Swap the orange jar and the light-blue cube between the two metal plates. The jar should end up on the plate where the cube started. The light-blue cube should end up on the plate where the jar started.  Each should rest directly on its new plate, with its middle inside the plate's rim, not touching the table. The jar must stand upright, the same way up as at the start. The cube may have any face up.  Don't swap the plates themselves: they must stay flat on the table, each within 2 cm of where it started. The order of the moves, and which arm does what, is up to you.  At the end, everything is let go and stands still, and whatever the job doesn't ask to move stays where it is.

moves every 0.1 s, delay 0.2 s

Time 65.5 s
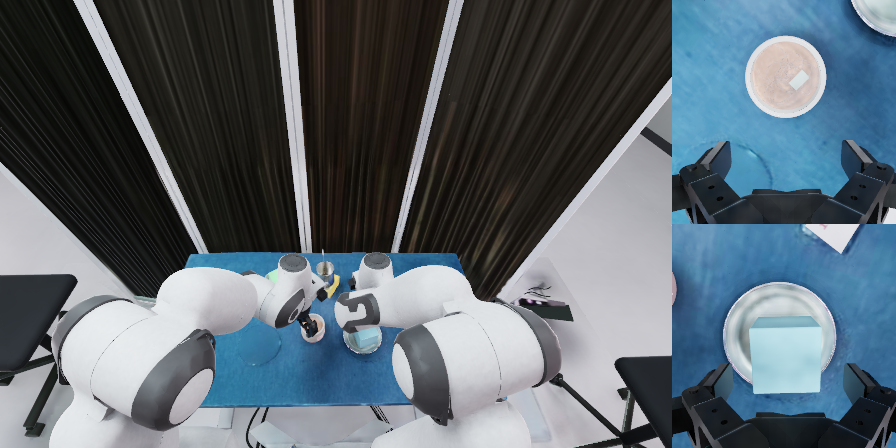C545 R531753377502600500596498528085e547611293 L477751371500600500571500430085e435612292

R503499496 L507512507500496500500
R503499496 L507513507500496500500
R503499497 L508514506500496499500
R502499498 L507514506500497499500
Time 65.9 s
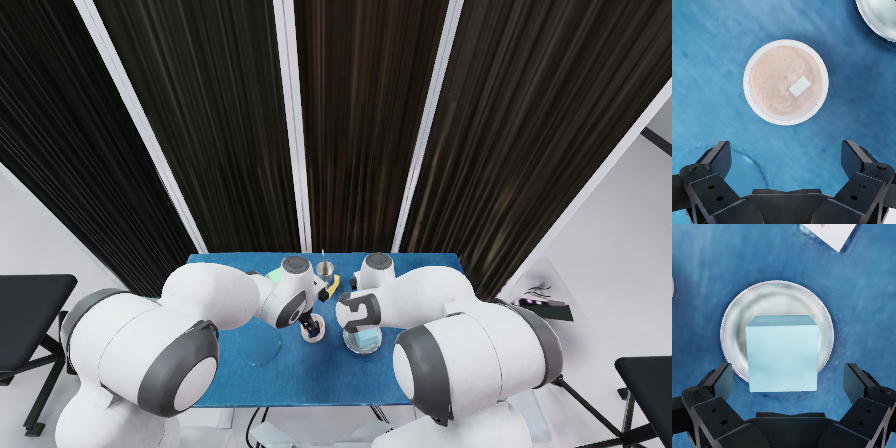C545 R532753376501600500596499529085e548611292 L478753372499600500573501432085e436613296

L506511505
L505508505
R498500500 L504506506
R498501500 L504504506
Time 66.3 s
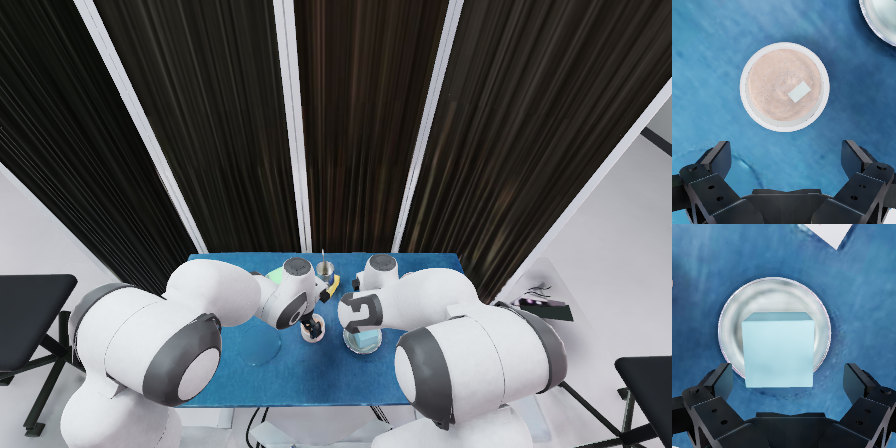C545 R533752376500600500596500529085e548611291 L479755372500600500574500433085e436614298

L503504505
L503504504
L502503503
L501502502
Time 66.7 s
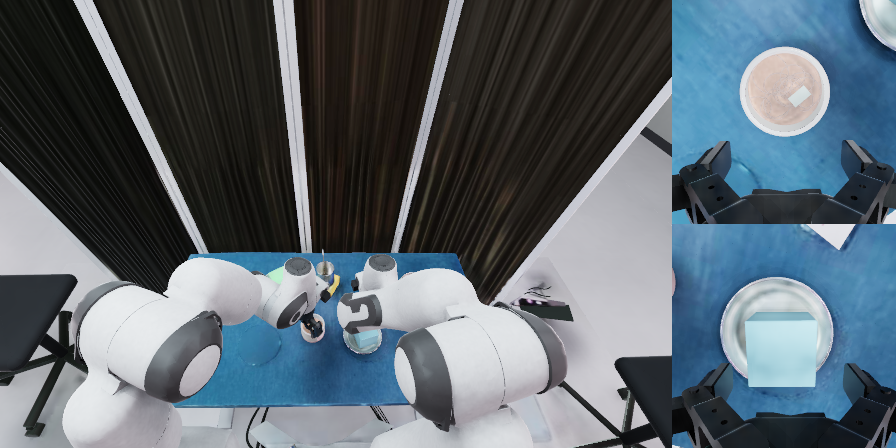C545 R532752376500600500596500530085e548611291 L479756373500600500575500434085e436614300

hold
hold
hold
hold
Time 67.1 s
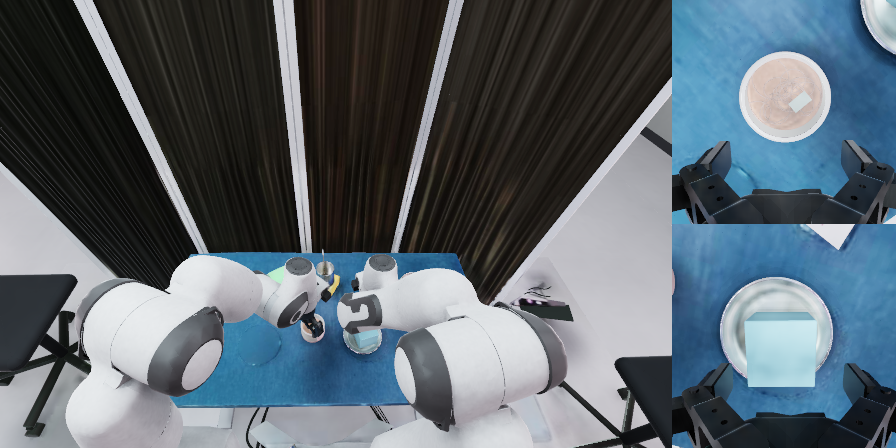C545 R533752376500600500596500530085e548611291 L480756373500600500575500434085e435615301

hold
R497506502 L500507500
R495511503 L501515501
R494516503 L501524501
R493519503499499500500 L500532500
R495521502 L500533500
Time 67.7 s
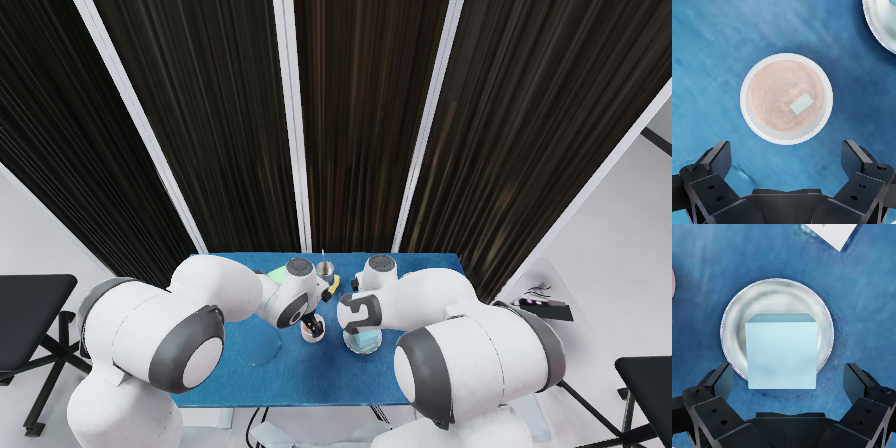C545 R532753376500600501595500530085e548611293 L480758374500600501575501433085e435616304

R496522502 L500531500
R497521503 L505525504
R498519503 L509519508
R498517503 L512512512
